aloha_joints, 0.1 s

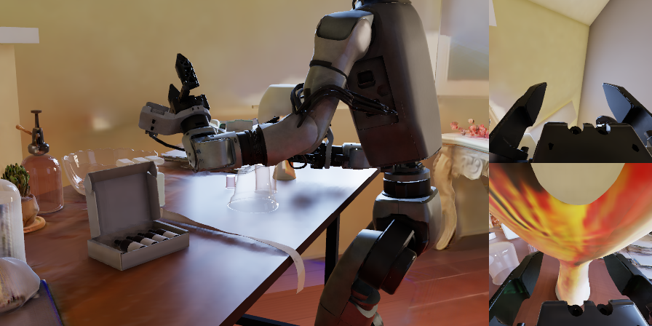R joints -13 -30 59 31 20 -62 -20, 232 -82 63, 89 45 6, 45 -89 -3, 81. L joints -23 30 42 32 -97 77 -58, 275 251 254, 60 -30 74, -60 45 66, 81. Camera -380 1044 308, 53 -82 -21, -84 -54 1
[-0.393, 0.516, 0.728, 0.554, -1.687, 1.352, -1.017, 0.99, -0.222, -0.518, 1.024, 0.541, 0.350, -1.081, -0.344, 0.99]

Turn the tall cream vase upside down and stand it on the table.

[-0.393, 0.516, 0.728, 0.554, -1.687, 1.352, -1.017, 1.00, -0.220, -0.522, 1.031, 0.554, 0.360, -1.055, -0.330, 1.00]
